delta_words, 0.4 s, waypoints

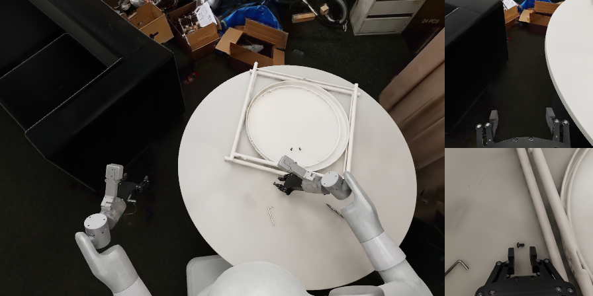R 227 1070 309, -52 81 28, 48 1 88, 22. L -312 977 296, 14 59 79, 99 -4 -15, 71. Camera 1113, 0 92 39, 100 0 0

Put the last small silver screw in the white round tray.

R left 13 down 26 away 6 tipaway 0 open 1
